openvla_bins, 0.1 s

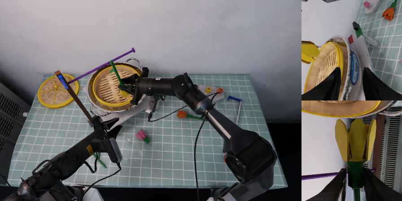R -99 -56 651, -90 -9 43, -27 88 -39, 19. L -123 87 658, 55 -44 71, 27 90 35, 26. Camera 849, 0 -50 -87

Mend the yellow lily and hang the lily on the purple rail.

128 128 130 125 129 130 0 125 134 136 123 117 135 69
